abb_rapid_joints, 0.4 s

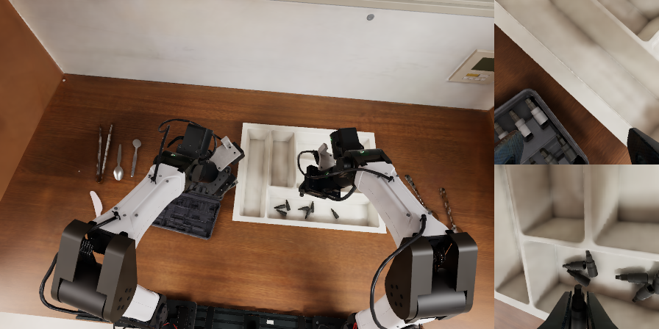R joints 11 105 76 -52 -25 14, 347 -108 102, 4 44 -90, -2 -90 -44, 11. L joints -13 95 64 -32 20 28, 366 111 108, 31 -42 -85, -71 -70 9, 68. Camera 58 35 845, 43 3 -90, 10 -99 2
T_ROB_R: MoveAbsJ [11.4,104.9,76.0,-52.5,-24.8,14.3], vmax, fine, tool0;
T_ROB_R: g_MoveTo 11.1;
T_ROB_L: MoveAbsJ [-13.1,95.2,63.6,-32.5,19.6,27.8], vmax, fine, tool0;
T_ROB_L: g_MoveTo 68.1;

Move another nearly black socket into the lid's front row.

T_ROB_R: MoveAbsJ [13.7,111.5,84.7,-52.8,-44.8,7.7], vmax, fine, tool0;
T_ROB_R: g_MoveTo 4.7;
T_ROB_L: MoveAbsJ [-13.1,92.5,60.7,-24.5,34.5,42.0], vmax, fine, tool0;
